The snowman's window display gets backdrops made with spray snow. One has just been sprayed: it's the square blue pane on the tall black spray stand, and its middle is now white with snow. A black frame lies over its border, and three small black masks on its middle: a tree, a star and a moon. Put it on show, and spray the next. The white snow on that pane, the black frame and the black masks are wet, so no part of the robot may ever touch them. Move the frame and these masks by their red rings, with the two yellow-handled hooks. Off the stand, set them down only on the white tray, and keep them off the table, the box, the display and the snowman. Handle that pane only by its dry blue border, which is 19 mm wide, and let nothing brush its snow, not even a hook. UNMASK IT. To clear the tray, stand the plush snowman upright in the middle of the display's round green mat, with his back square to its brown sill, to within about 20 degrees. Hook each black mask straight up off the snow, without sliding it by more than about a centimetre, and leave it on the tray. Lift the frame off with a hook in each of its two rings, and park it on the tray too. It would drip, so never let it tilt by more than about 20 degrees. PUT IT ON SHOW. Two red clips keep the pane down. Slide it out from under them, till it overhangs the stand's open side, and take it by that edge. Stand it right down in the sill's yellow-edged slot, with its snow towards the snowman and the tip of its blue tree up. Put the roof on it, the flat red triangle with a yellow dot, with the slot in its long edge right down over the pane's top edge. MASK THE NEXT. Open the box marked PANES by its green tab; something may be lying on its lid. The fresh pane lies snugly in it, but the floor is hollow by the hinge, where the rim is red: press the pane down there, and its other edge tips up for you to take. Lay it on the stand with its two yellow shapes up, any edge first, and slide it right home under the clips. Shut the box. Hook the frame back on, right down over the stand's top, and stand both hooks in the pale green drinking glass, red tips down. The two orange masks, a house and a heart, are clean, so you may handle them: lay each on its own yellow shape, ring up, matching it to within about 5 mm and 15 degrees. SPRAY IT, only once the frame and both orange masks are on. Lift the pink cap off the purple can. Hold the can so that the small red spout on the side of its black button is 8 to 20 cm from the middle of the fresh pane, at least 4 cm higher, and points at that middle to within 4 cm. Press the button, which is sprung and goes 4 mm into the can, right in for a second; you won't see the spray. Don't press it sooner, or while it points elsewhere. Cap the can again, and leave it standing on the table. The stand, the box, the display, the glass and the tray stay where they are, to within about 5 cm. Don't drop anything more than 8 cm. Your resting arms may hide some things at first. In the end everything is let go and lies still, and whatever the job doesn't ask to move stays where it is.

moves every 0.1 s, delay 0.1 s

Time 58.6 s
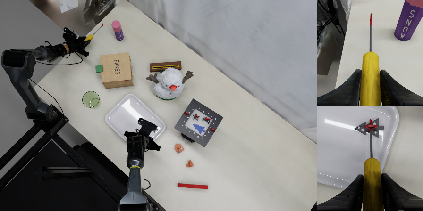C576 R485791286509598518591499459021 L411802415552557563577501436022

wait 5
R501499501
hold
hold
hold
R498499496
R495499491
R492500486
R490500480
R490498478
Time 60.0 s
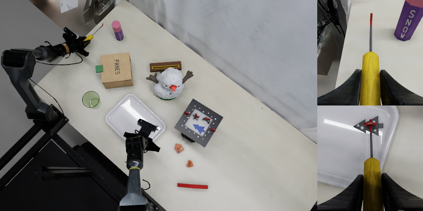C576 R485791284510598518591498459021 L411802415552557563577501436022

R490496478
R493497483
R494487483500499500490
R495478481
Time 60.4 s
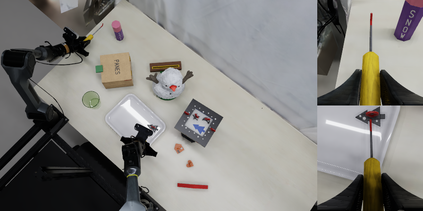C576 R482789280509597521591500459021 L411802415552557563577501436022

R496482483
R498490488
R498495493
R498497496
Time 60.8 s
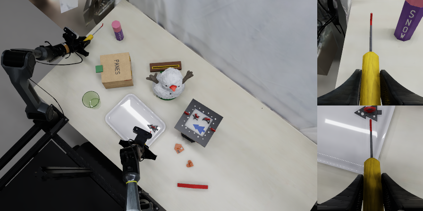C576 R481785277510598519592498460021 L411802415552557563577501436022

R498497496
R498497496
R498498497
R498499497
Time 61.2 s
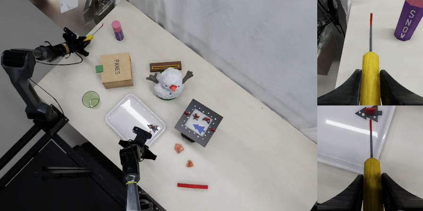C576 R481785277510598520592499460021 L411802415552557563577501436022

hold
hold
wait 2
R514484502506504497490
R528468503512508494490
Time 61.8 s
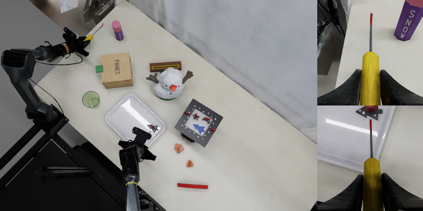C576 R481784276510597520592499460021 L411802415552557563577501436022

R537456503517510491490
R542451502518510489490
R542451501517510488490
R541451501517511488490
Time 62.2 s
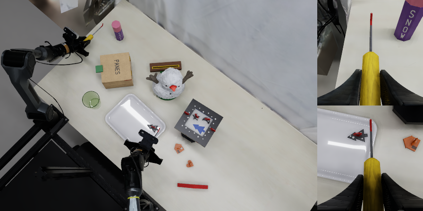C576 R491770277520591535587500451021 L411802415552557563577501436022

R543457504515513488490
R546464507514514487490
R546483514509515490490
R541498518506513493490
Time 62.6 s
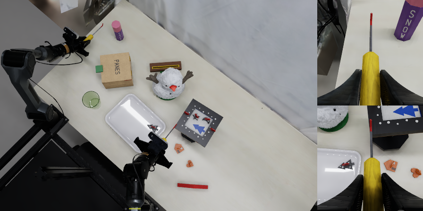C576 R506757278539580545577498437021 L411802415552557563577501436022

R534506522505511496490
R523507518503506497490
R517508516502503498490
R514508516500500499490
